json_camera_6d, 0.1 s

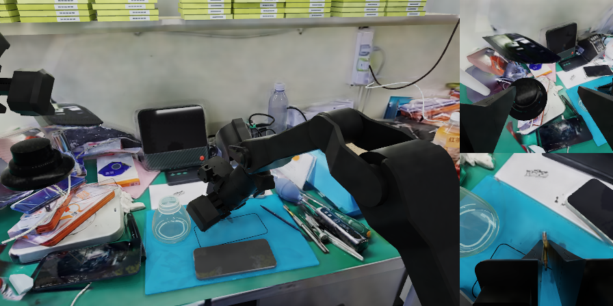R -31 133 685, -41 55 73, 69 -34 64, 4. L -336 -71 493, 10 22 97, 99 5 -12, 85. Camera 453, 0 -89 -46
{"right": {"position": [-0.031, 0.133, 0.685], "rotation": [-0.597, -0.765, 0.240, 0.689, -0.335, 0.643], "gripper": 0.004}, "left": {"position": [-0.336, -0.071, 0.493], "rotation": [0.076, -0.974, 0.213, 0.992, 0.051, -0.117], "gripper": 0.085}}

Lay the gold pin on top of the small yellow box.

{"right": {"position": [-0.030, 0.125, 0.680], "rotation": [-0.597, -0.765, 0.241, 0.689, -0.335, 0.643], "gripper": 0.000}, "left": {"position": [-0.336, -0.071, 0.493], "rotation": [0.076, -0.974, 0.213, 0.992, 0.052, -0.117], "gripper": 0.085}}
